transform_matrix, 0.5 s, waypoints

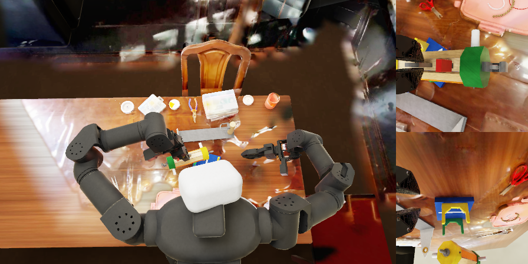R 329 -221 78, -1 88 -48, 14 48 87, 21. L 307 74 191, 0 -27 -96, 96 28 -8, 7. Camera 28 25 1325, 33 0 -94, -2 -100 0
right matrix: -0.990 0.139 -0.008 0.329 0.060 0.478 0.876 -0.221 0.126 0.867 -0.482 0.078; gripper: 0.021
left matrix: -0.292 0.956 -0.004 0.307 0.920 0.280 -0.272 0.074 -0.259 -0.084 -0.962 0.191; gripper: 0.007

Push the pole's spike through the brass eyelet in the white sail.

right gripper: 0.022
left matrix: -0.778 0.598 0.193 0.316 0.564 0.800 -0.204 0.187 -0.277 -0.050 -0.960 0.180; gripper: 0.000
